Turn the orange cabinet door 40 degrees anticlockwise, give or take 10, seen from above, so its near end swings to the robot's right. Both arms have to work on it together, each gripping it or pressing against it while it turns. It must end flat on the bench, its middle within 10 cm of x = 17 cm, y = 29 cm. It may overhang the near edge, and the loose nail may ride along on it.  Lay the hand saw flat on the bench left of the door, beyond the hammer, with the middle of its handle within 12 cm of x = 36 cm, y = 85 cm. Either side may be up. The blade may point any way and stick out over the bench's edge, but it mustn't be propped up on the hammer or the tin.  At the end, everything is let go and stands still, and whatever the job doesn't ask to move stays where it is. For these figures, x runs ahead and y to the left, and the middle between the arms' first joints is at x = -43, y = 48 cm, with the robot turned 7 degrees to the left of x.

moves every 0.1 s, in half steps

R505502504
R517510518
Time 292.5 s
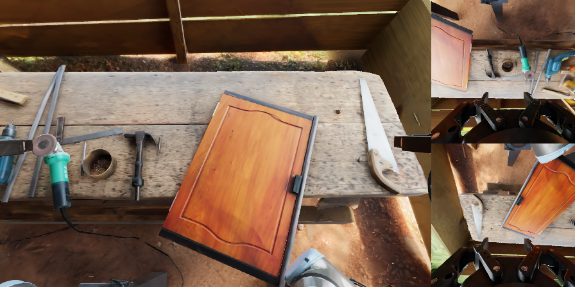C564 R600601302500587549400502496087 L391601297501587549400502499088

R537522539503500501500
R562540565
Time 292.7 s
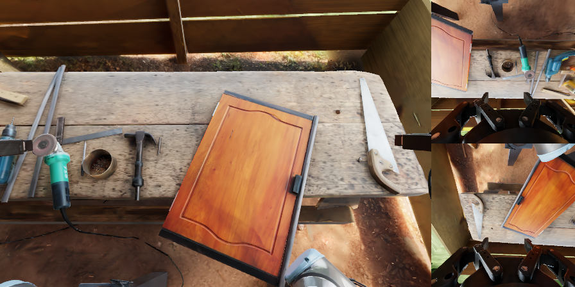C564 R601601303500587549400502496087 L391601297501587549400502499088

R587560588505500501500
R609580609508500502500
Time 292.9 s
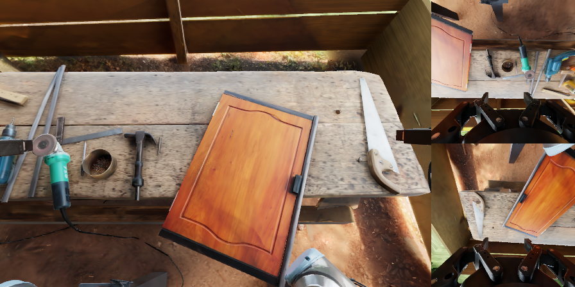C564 R606605308499587550400501496087 L391601297501587549400502499088

R628602621510500501500
R641626630511502503500
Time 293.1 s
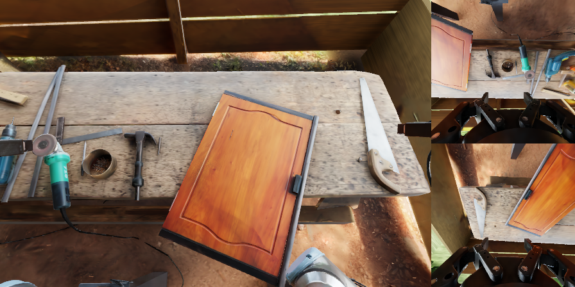C564 R614610316499586552400501496087 L391601297501587549400502499088

R649648632513502502500
R651668629513502502500
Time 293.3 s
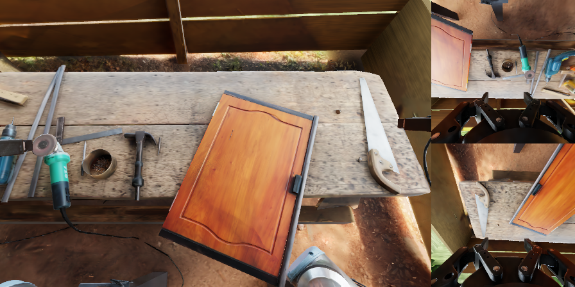C564 R620616322499585553400501497087 L391601297501587549400502499088

R615636595510500501500
R612648587510500501500
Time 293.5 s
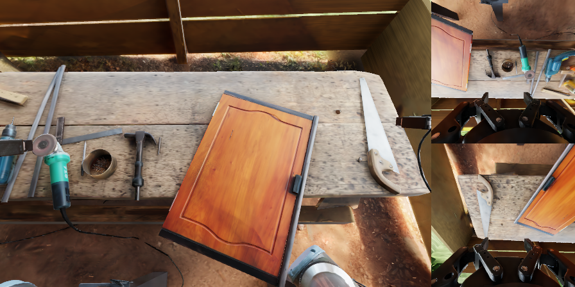C564 R631628331499583556400501497087 L391601297501587549400502499088

R607662578511500503500
R610682574513500502500
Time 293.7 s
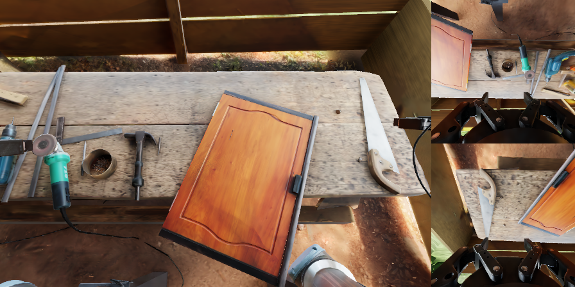C564 R637636336499582558400500497087 L391601297501587549400502499088

R604700566513500502500
R595706553513500502500
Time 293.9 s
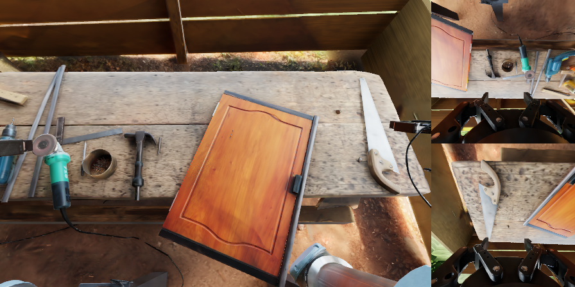C564 R643645339498580559400500497087 L391601297501587549400502499088

R579702539513500502500
R565692527512502500500
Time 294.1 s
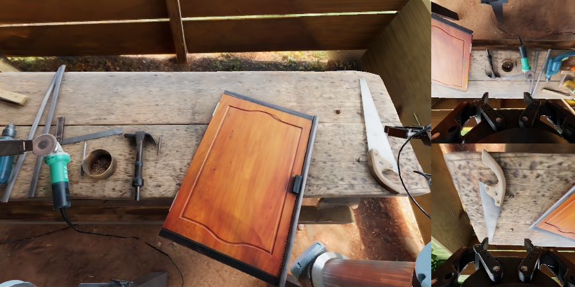C564 R648658343498579562400500497087 L391601297501587549400502499088

R549676515512502500500
R536656506510502501500
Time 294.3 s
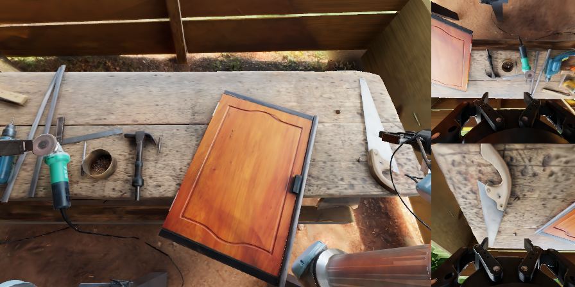C564 R653671344498577564400500498087 L391601297501587549400502499088

R525634499509500499500
R516606495507500500500
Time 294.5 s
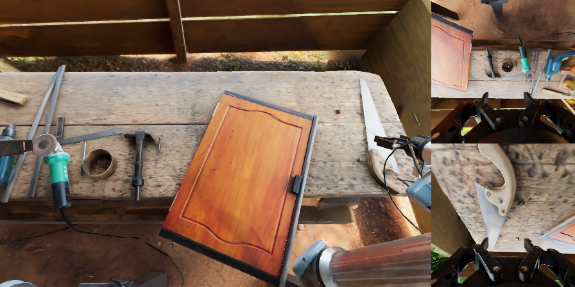C564 R654678345498576565400500498087 L391601297501587549400502499088

R509578495
R505550497
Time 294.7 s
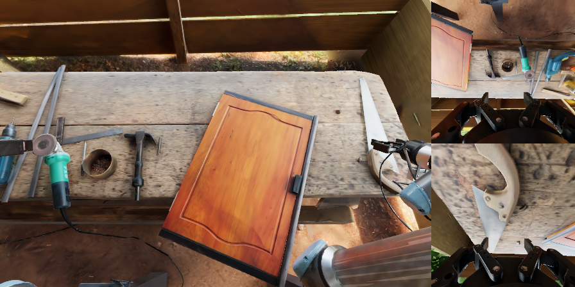C564 R655685344498575566400500498087 L391601297501587549400502499088

R503530498
R502516499
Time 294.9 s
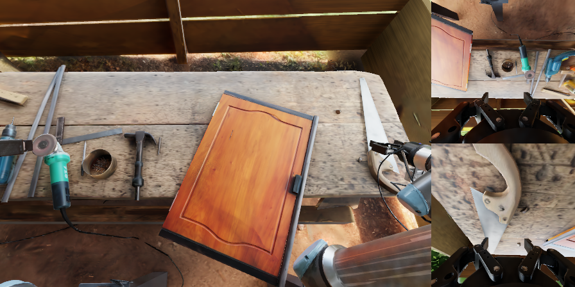C564 R655687344498574567400500498087 L391601297501587549400502499088

R502508499
R500504500
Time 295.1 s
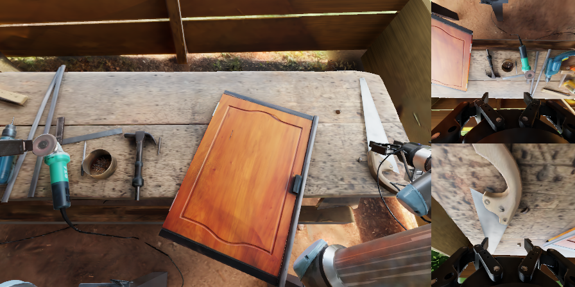C564 R656687344498574567400500498087 L391601297501587549400502499088

hold
hold
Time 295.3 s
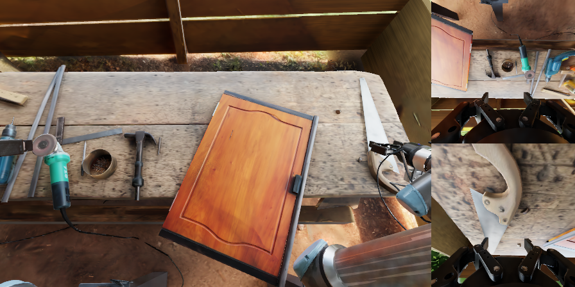C564 R656688344498574567400500498087 L391601297501587549400502499088

hold
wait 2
R499510498500500500470
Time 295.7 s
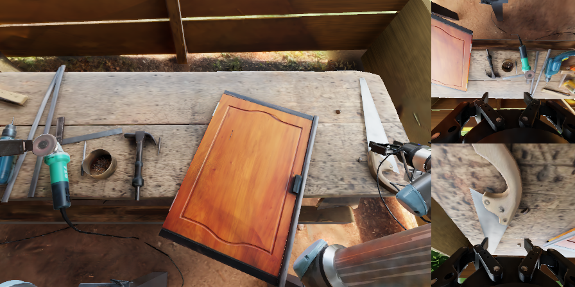C564 R656688344498574567400500498087 L391601297501587549400502499088

R499520498500498500470
R500530500500498500470
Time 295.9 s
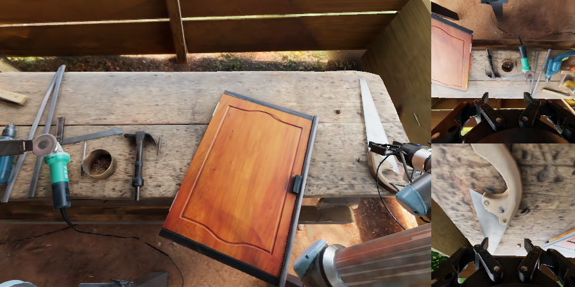C564 R655689344498574567400500498082 L391601297501587549400502499088

R502536499
R502540499500498500481
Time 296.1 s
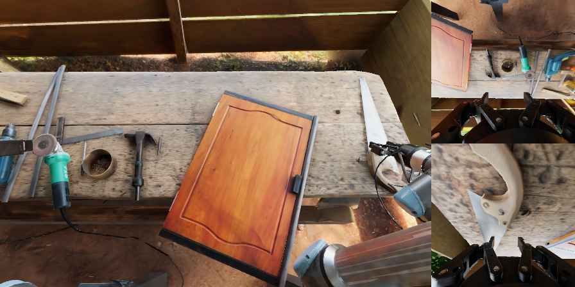C564 R655691344498574567400500497059 L391601297501587549400502499088

R502542499
R502542499
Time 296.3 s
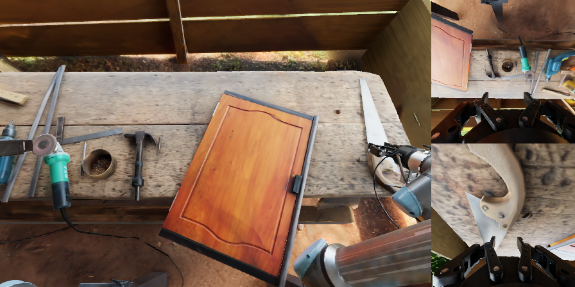C564 R656693344498574567400500497057 L391601297501587549400502499088

R500542500
R500538500
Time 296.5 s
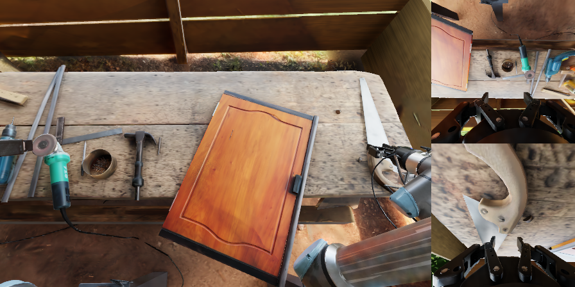C564 R656696344498574567400500497057 L391601297501587549400502499088

R500532500
R500524500
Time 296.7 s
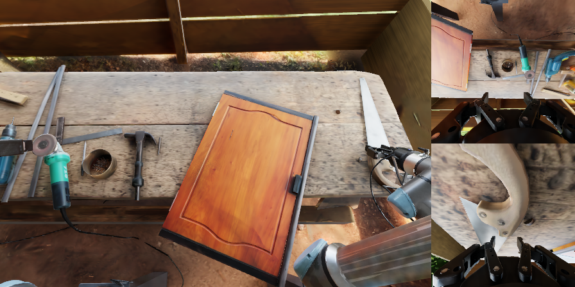C564 R656698344497574567400500497057 L391601297501587549400502499088

R500518500
R500512500500498500460
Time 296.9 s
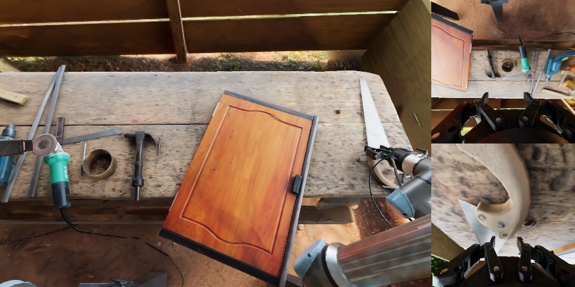C564 R656699344497574567400500497057 L391601297501587549400502499088

R500508500500498500460
R500504500500498500460
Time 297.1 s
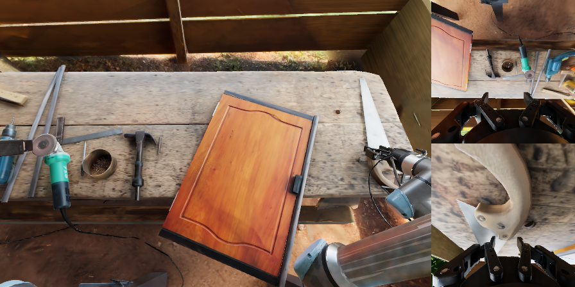C564 R655700344497574567400500496057 L391601297501587549400502499088

hold
R502502499500500500460
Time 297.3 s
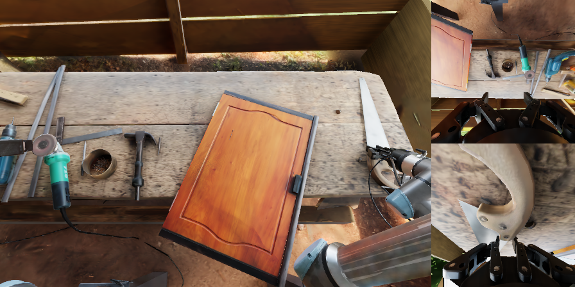C564 R655700344497574567400500496035 L391601297501587549400502499088

R500502500500500500465
R500496500500500500465
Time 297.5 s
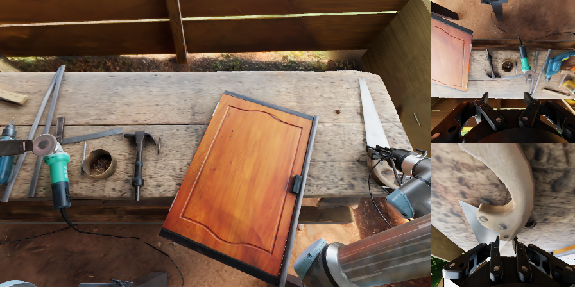C564 R655700344497574567400500496035 L391601297501587549400502499088

R500492500500500500465
R502482499
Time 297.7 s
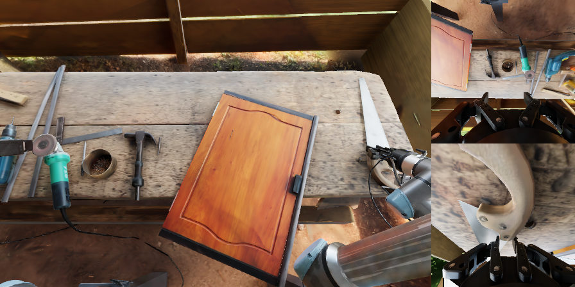C564 R655700344497574567400499496035 L391601297501587549400502499088

R502472499
R503460501
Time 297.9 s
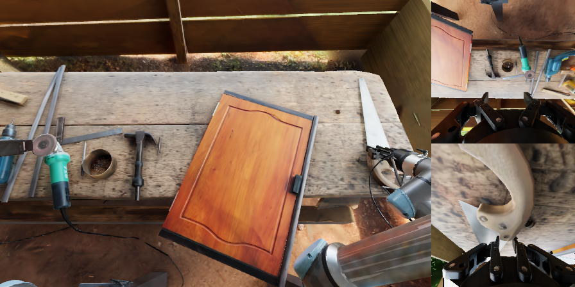C564 R655699344496575567400499496035 L391601297501587549400502499088

R503454501
R502450503
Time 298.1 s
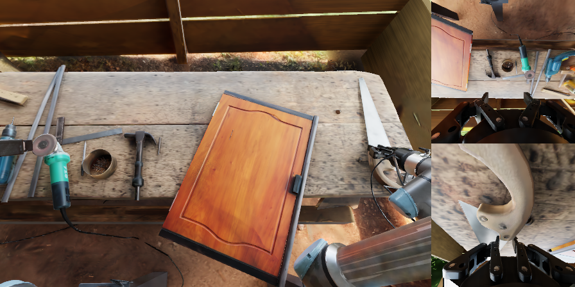C564 R655697344496575566400499496035 L391601297501587549400502499088

R502448503
R502446503
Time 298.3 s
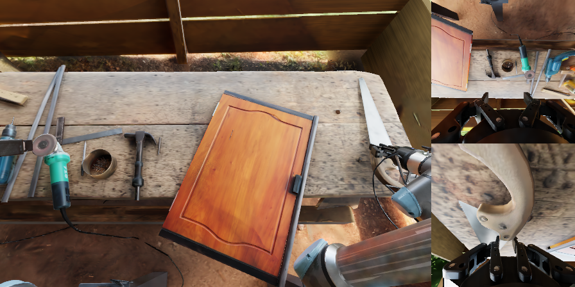C564 R655694344496575566400499496035 L391601297501587549400502499088

R502444503
R501444502
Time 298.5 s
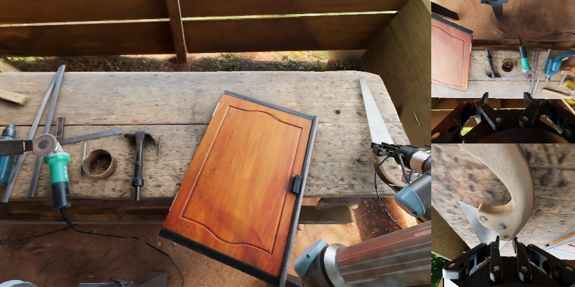C564 R655692344496575566400499496035 L391601297501587549400502499088

R501444502
R501444502
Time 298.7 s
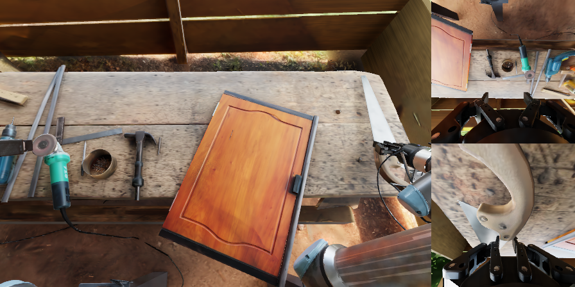C564 R655689344496575566400499496035 L391601297501587549400502499088

R501446502
R501456502
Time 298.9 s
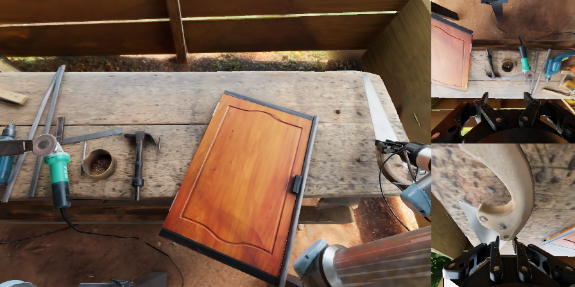C564 R655685344496575566400499496035 L391601297501587549400502499088

R501468502
R501478502
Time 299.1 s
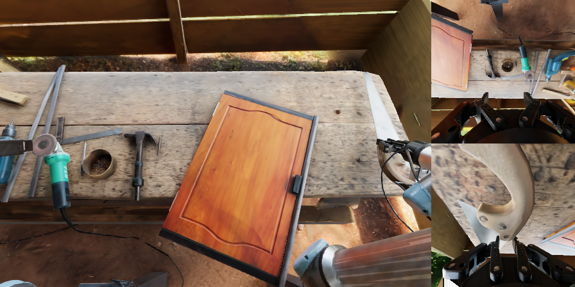C564 R655684344496575566400499496035 L391601297501587549400502499088

R502486503
R502490503
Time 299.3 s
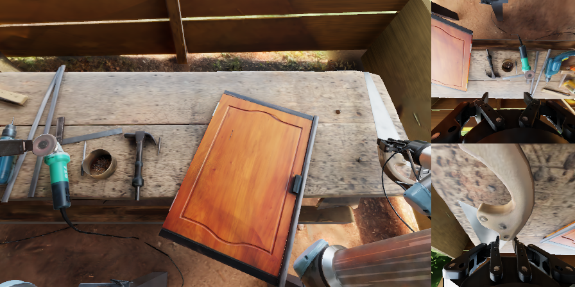C564 R655683344496575567400499496035 L391601297501587549400502499088

R502492503
R501494502
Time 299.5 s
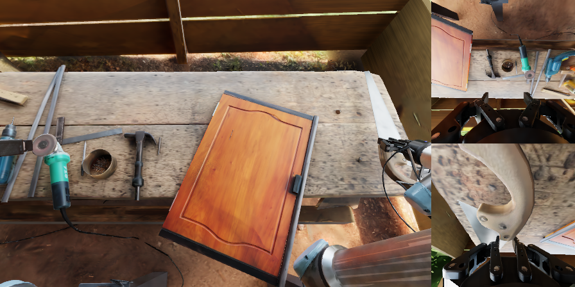C564 R656682344497574567400499496035 L391601297501587549400502499088

hold
hold
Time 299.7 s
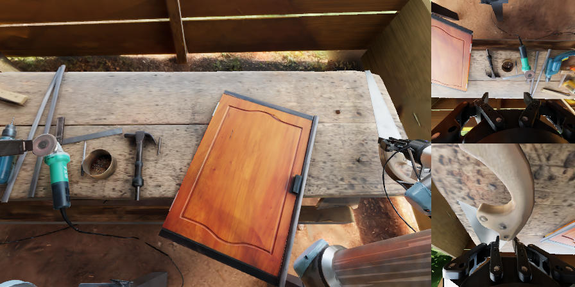C564 R656682344497574567400500496035 L391601297501587549400502499088

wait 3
R499502505
R494502522500498500490
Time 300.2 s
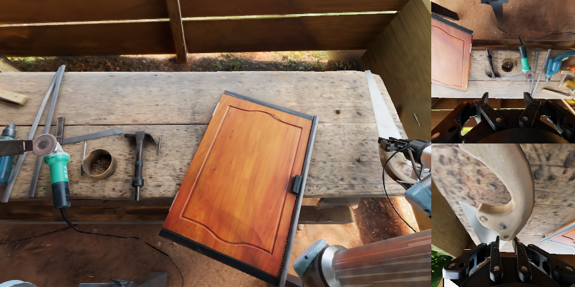C564 R656682344497574567400500496035 L391601297501587549400502499088

R486500550497494499490
R474498585497490499490
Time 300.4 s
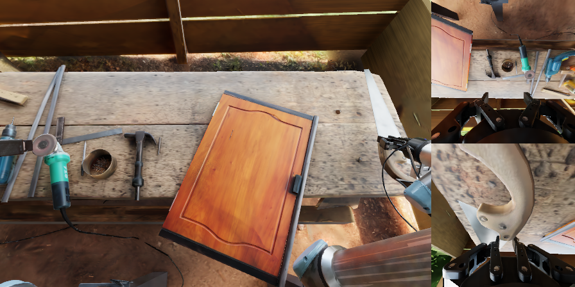C564 R655681347497574567400500495035 L391601297501587549400502499088

R455496624496484500490
R434496663496480500490
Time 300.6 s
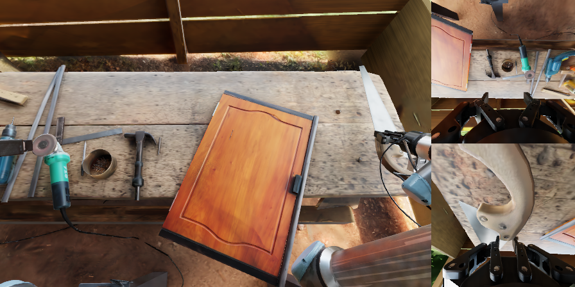C564 R654681351495575566400500493035 L391601297501587549400502499088

R404494699496476500490
R369494729496472500490
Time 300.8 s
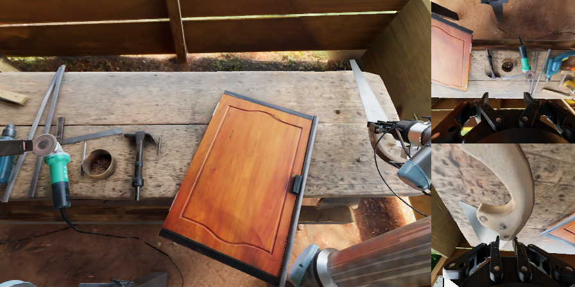C564 R648680365492575565401500487035 L391601297501587549400502499088

R387496686496478500490
R353498702497476499490
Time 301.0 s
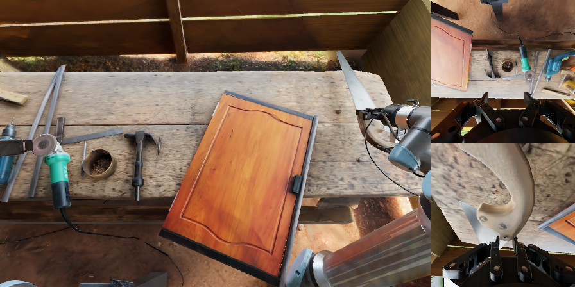C564 R640680378488576564402500482035 L391601297501587549400502499088

R312500717497474499490
R341500674497480499490
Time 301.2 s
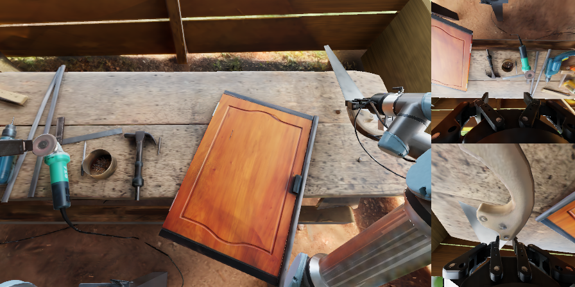C564 R631680390485576563403500477035 L391601297501587549400502499088

R289502693497476499490
R336502639497482499490
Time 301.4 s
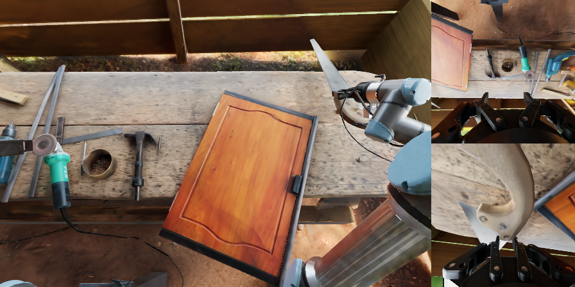C564 R620680401482577562404500472035 L391601297501587549400502499088

R275504662497478499490
R325504621497484499490
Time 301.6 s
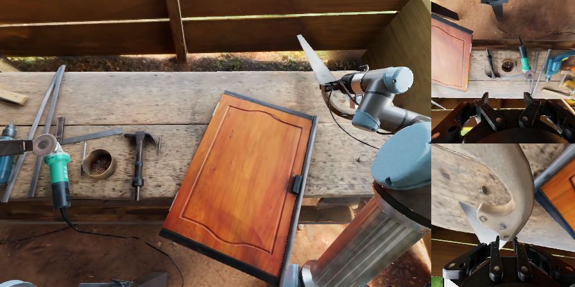C564 R608679410480577561405500468035 L391601297501587549400502499088

R252506643499478498490
R304506605499484498490
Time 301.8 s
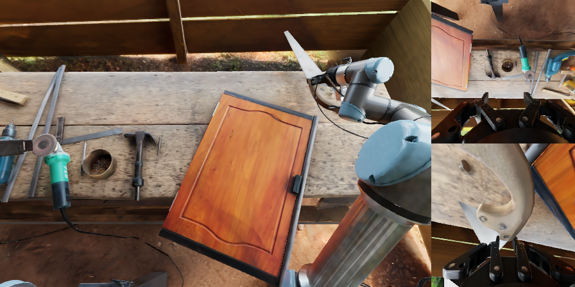C564 R596680418478577560406500465035 L391601297501587549400502499088

R227508621499478498490
R285506589500482500490
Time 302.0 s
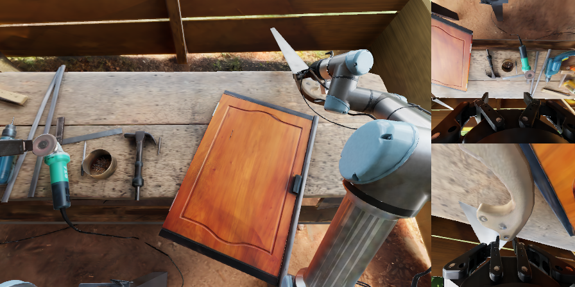C564 R582680425476577559408501461035 L391601297501587549400502499088

R207508595500478500490
R270508567500482500490
